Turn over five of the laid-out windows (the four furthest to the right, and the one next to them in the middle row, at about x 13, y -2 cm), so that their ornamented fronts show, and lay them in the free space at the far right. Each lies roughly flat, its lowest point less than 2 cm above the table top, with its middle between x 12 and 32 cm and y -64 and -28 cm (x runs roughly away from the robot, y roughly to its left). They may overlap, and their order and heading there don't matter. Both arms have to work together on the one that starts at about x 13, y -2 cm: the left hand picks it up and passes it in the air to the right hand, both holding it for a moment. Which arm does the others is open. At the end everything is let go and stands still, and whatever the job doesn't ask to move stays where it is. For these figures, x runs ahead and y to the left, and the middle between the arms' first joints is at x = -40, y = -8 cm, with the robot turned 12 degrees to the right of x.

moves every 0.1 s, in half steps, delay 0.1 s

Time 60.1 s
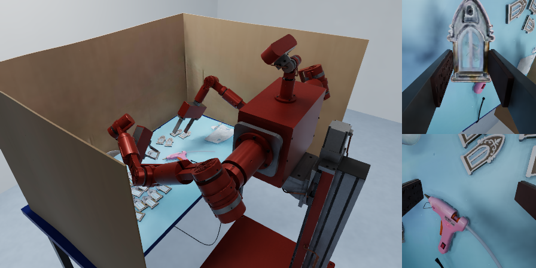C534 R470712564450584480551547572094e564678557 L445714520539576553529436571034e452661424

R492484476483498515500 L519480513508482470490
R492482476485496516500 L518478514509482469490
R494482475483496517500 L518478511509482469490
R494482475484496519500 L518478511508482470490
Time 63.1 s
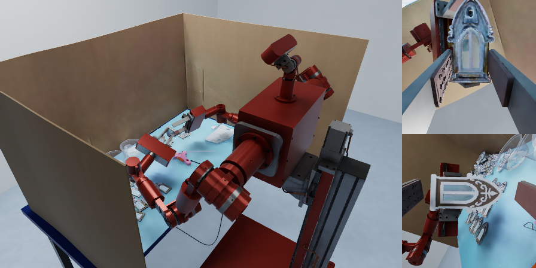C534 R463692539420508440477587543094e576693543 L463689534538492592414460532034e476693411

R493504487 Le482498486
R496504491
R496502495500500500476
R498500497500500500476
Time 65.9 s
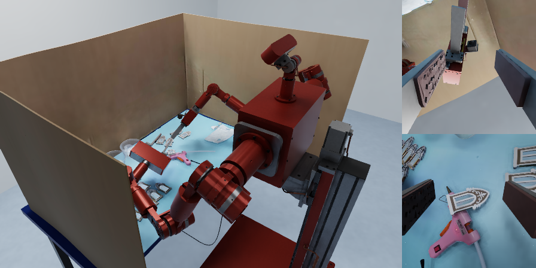C534 R463709551437573474506538592069e570685556 L458692525537492592414460531050e471694401

R500504500
R502502499
hold
R504504505502504496525 L502506506499504508500
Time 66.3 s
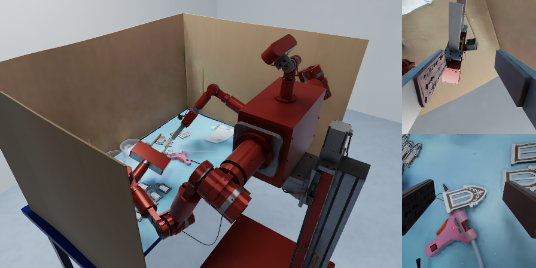C534 R464710552438574475506536593069e570685556 L458692525537492592414460531050e470694402

R507504513504508495525 L503510510497508517500
R506502515505508496511 L501510512499510526500
R506504515505508496500 L504510512498512531500
R508504514504508495500 L502510513496514532500
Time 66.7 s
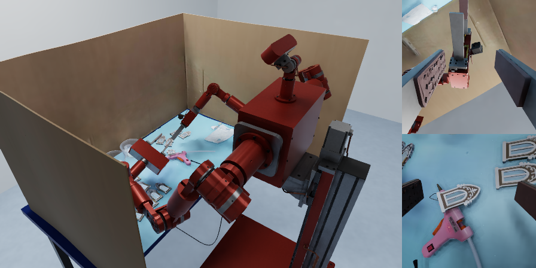C534 R465711554439576481513534593094e570684556 L458694526543499590423448537050e466690405

R508504514504508495500 L501512512495514534500
R506502515505510496500 L501510512496514532500
R506502515505510496500 L501510512497514534500
R508504514502508496500 L501510512497512534500
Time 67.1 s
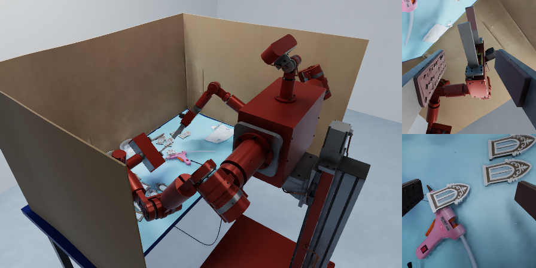C534 R466711558440579488521530593094e569684556 L458698529551514585442432546050e459682410

R508504514502508496500 L502510513497514534500
R508504514505508496500 L502510513496514532500
R508502514505508496500 L501510512496514532500
R506502515504510495500 L501512512497514534500
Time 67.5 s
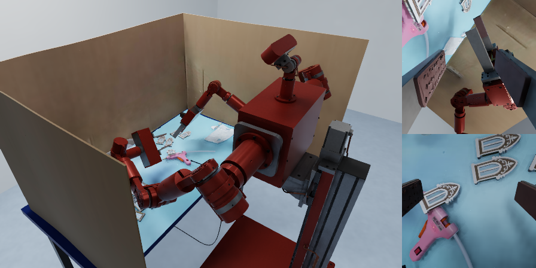C534 R468712561442581494528527592094e569684556 L459700531554530579467421552050e455674415

R506504515504510495500 L502510513497514534500
R508504514505508496500 L501510512496514532500
R507502513504508495500 L501512512496514532500
R506502515504508495500 L501512512497514534500
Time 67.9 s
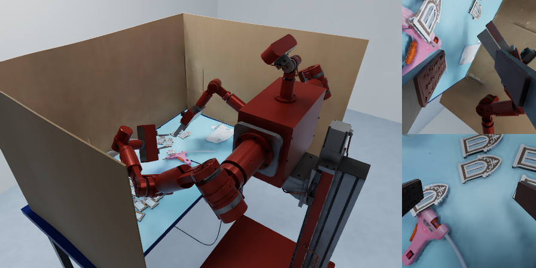C534 R470712565445583500536523591094e569684557 L459703534552545572493418556050e453667421

R506502515505508496500 L501510512499514533500
R508504514505508496500e496500491 L501510512498516531500
R507504513504508495500e493498490 L501510512496516532500
R507504513504510495500 L501510512497514534500
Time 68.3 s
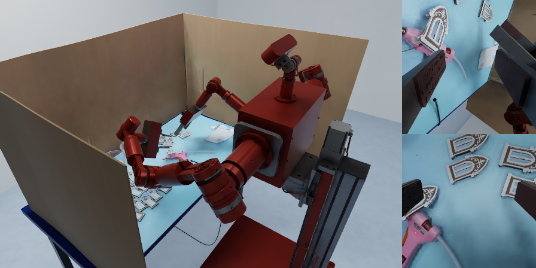C534 R471713568448585507542518589094e568683556 L460706536548559565521421557050e453661426

R508504514504510495500 L501512512497514534500
R508502514505508496500 L501512512496516532500
R507502513505508496500 L501512512496516532500
R506504515504508495500 L501512512496514532500
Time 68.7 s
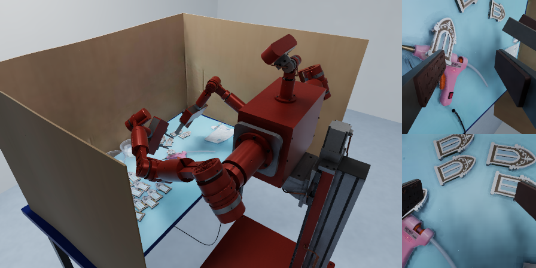C534 R472713571451586513549515586094e567682555 L460709538540570559543429555050e454657430

R506502515504508495500 L501512512498516531500
R506502515505510496500 L501512512496516532500e507478517
R507504513505510496500 L501510512496514532500e511482519
R507504513504508495500 L500512510498514531500
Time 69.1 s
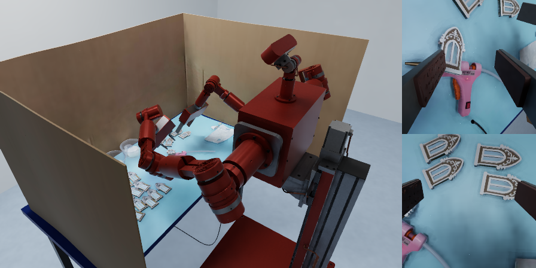C534 R474713575455587520556510582094e565681555 L460713540526581552568446550050e457653435

R506502515504508495500 L500514510496516532500
R506502515503508498500 L501512512496516532500
R507502513503508498500 L501510512497514530500
R503502508502504496500 L502506506498508518500e525516514
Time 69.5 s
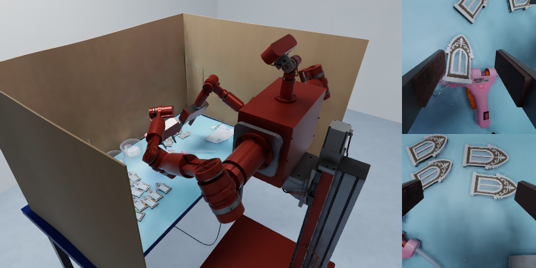C534 R475713578459588524561507579094e564680555 L460715542513587548583464543050e460651438

R503502508502504496500 L501506504497508517500e527522510
R505502511503506498500 L501512504496510522500
R504502509503506498500 L502508506498510518500
R504502509 L501508504497510517500
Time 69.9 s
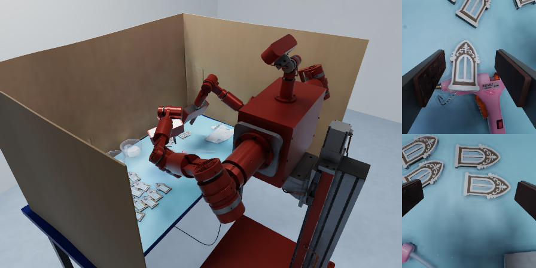C534 R476714580463589528565503576094e563679555 L460717544501589547591480536050e465653441

R503502508503504498500 L501508504498508518500e524514510
R503502508503506498500e494498492 L501508504497508517500e526520508
R502502506 L502508503498506514500
L501506504500502507500
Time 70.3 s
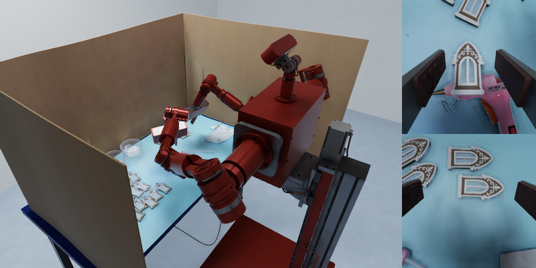C534 R477714582465588531568501573094e562678554 L460719545492589545595493530050e469655443

L501506502
L501506502
L501506502
L500504503
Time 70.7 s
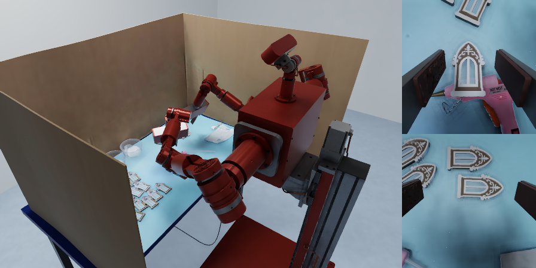C534 R477714582465588531568501573094e562678554 L460720545491589545595494530050e470656443

L500504503
hold
L501502502
L501504502
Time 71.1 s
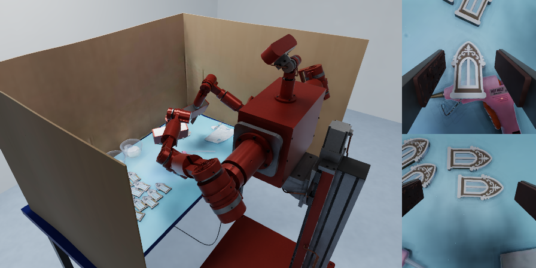C534 R477714582465588531568501573094e562678554 L460721545491589545595494530050e470656443

L500504500
L500504500
L501504502
L501504502
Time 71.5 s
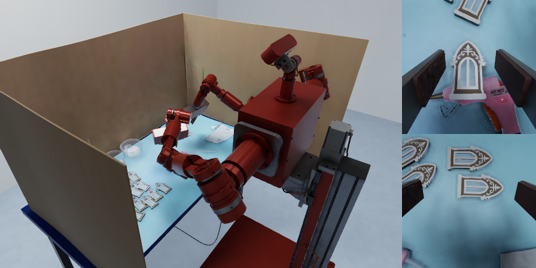C534 R477714582465588531568501573094e562678554 L460722545491589545595494530050e470656443

L501504502
hold
hold
hold
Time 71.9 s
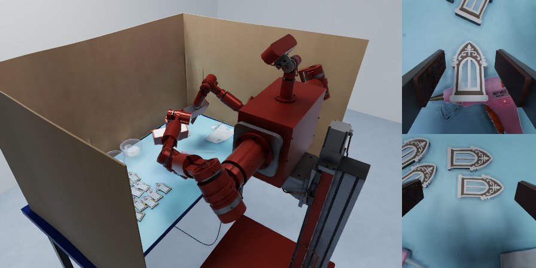C534 R477714582465588531568501573094e562678554 L460722545491589545595495530050e471656443

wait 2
L500506500500500500509
L500512500500500500509
L500514500
L500514500
L500514500
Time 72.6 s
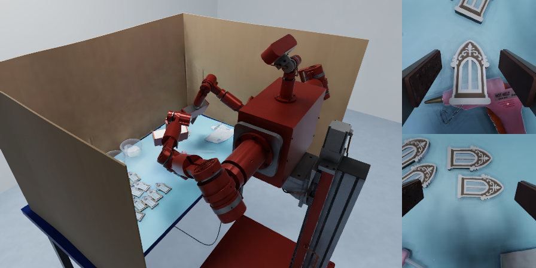C534 R477714582465588531568501573094e562678554 L459724545490589545595495530059e471656444

L501514502
L501512502
L500512500
L500510500
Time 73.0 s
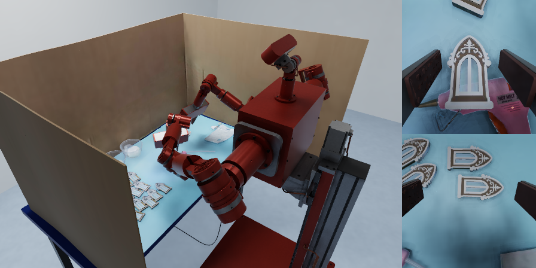C534 R477714582465588531568501573094e562678554 L460728545490589545595495530059e471657444

L500508500
L500504500500500500477
L502502499500500500477
L500502500500500500491
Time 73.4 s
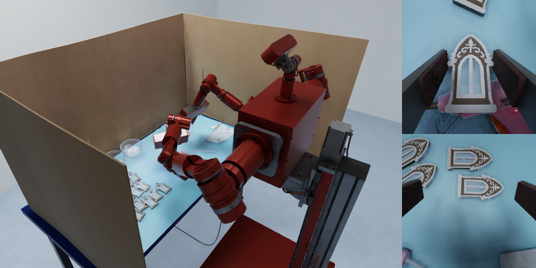C534 R477714582465588531568501573094e562678554 L459729546490589545595495530045e471656444

L500502500500500500493
L500492500500500500493
L500484500500500500493
L501478504
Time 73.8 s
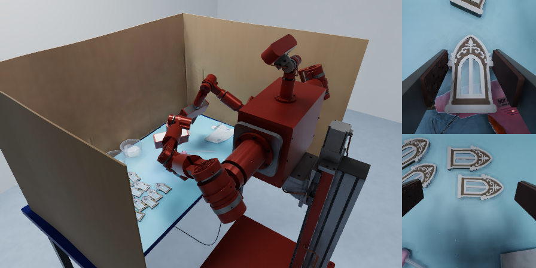C534 R477714582465588531568501573094e562678554 L460728546491589546595495529044e471656444

L501474512
L502478516e494456512
L500482517
L500490510
